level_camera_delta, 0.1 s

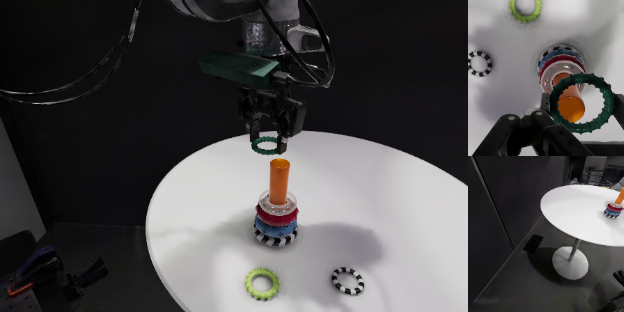R 62 258 510, 3 100 2, -69 0 72, 64. Camera 506, 0 49 87, 100 1 0

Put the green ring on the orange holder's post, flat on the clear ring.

R532526525498500503460
